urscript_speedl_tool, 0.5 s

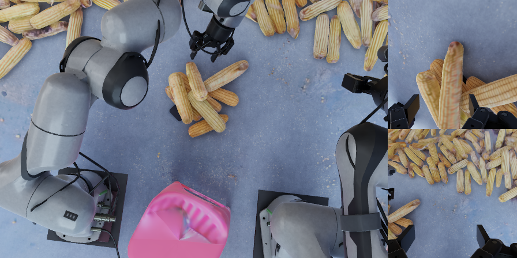R 397 793 236, 4 87 48, 99 2 -12, 88. L 29 1162 421, -39 82 -42, 90 43 1, 73. Camera 1304, 0 99 15, 100 0 0

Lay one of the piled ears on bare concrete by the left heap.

speedl(in_tool([0.000, 0.000, 0.000, 0.00, 0.00, 0.00]), a=5) # right
rq_move(1) # right
speedl(in_tool([0.002, 0.009, 0.037, 0.02, -0.08, 0.00]), a=5) # left
rq_move(43) # left
